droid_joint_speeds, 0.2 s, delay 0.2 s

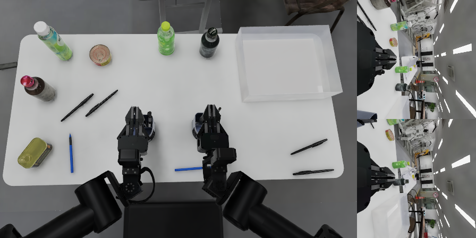R joints -8 -33 57 -102 -31 -14 -53, 474 -115 179, 100 -2 -8, -3 -100 -8, 8. L joints -15 39 -62 -107 32 -5 59, 473 106 183, 100 -3 -8, -3 -100 -8, 7. Camera 302 6 847, 22 -4 -98, -4 -100 3

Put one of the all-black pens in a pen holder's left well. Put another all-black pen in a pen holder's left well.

[0.00, 0.00, 0.00, -0.01, 0.00, 0.01, 0.00, 0.72, 0.00, 0.00, 0.00, 0.00, -0.01, 0.03, 0.01, 0.74]
